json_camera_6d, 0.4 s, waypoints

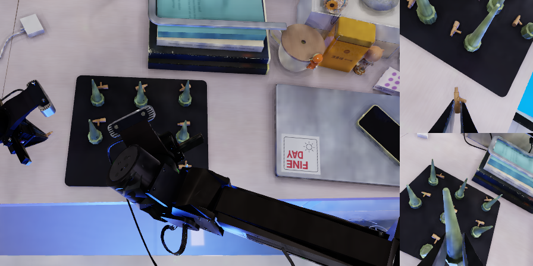R -88 10 728, -23 -49 84, 89 -45 -2, 17. L -318 8 813, 42 21 88, 55 72 -43, 7. Camera 849, 11 -38 -92
{"right": {"position": [-0.088, 0.010, 0.728], "rotation": [-0.388, -0.749, -0.537, 0.894, -0.448, -0.020], "gripper": 0.017}, "left": {"position": [-0.318, 0.008, 0.813], "rotation": [0.722, -0.666, -0.187, 0.551, 0.717, -0.427], "gripper": 0.007}}

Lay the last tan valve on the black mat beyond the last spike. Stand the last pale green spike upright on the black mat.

{"right": {"position": [-0.149, 0.021, 0.720], "rotation": [-0.172, -0.725, -0.666, 0.963, -0.268, 0.042], "gripper": 0.001}, "left": {"position": [-0.306, 0.019, 0.810], "rotation": [0.757, -0.559, -0.338, 0.382, 0.799, -0.465], "gripper": 0.000}}
